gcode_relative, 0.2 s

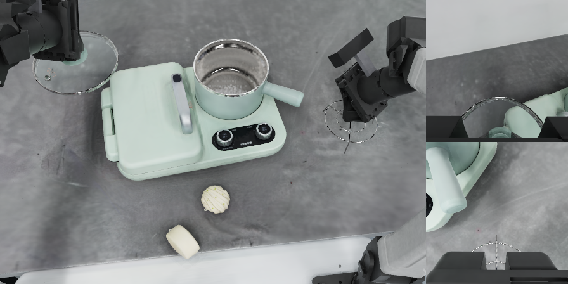R 326 -339 87, 40 32 -86, 61 -80 -1, 1. L 431 191 240, 80 -21 -57, -25 -97 0, 27. Camera -116 7 760, 52 -7 -85, -12 -99 1

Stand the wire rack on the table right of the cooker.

T1 G91 G1 X-0.3 Y-0.1 Z-10.4 A0.0 B0.0 C-0.1 S0.0
T2 G91 G1 X0.0 Y0.0 Z0.0 A0.0 B0.0 C0.0 S0.0
